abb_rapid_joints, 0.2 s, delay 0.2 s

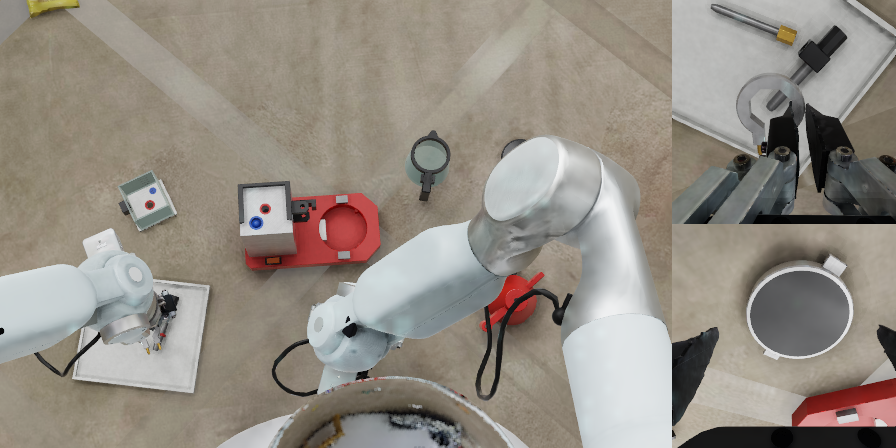R joints 9 87 -111 85 -5 -33 -37, 301 -31 34, 17 -7 -98, 38 92 0, 95. L joints -12 -43 100 -91 -146 6 -38, 331 270 72, 0 1 -100, 28 -96 -1, 8. Camera 102 24 1435, 25 -3 -97, -11 -99 0
T_ROB_R: MoveAbsJ [9.4,86.7,-111.1,84.8,-5.5,-32.9,-36.6], vmax, fine, tool0;
T_ROB_R: g_MoveTo 94.6;
T_ROB_L: MoveAbsJ [-12.4,-43.3,100.3,-91.1,-146.2,5.6,-37.7], vmax, fine, tool0;
T_ROB_L: g_MoveTo 7.7;

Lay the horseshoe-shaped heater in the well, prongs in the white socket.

T_ROB_L: MoveAbsJ [-18.2,-45.1,97.7,-97.9,-138.7,16.4,-42.6], vmax, fine, tool0;
T_ROB_L: g_MoveTo 0.0;
